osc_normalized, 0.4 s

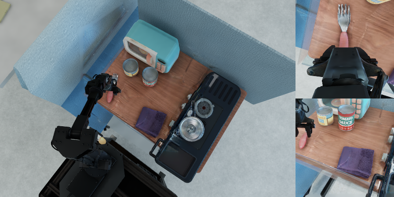R 252 146 40, 0 0 -100, 40 -91 0, 39. Camera 181 -106 911, 16 12 -98, 58 -81 0

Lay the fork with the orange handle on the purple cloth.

[0.007, 0.006, -0.076, 0.008, 0.007, -0.026, -0.55]
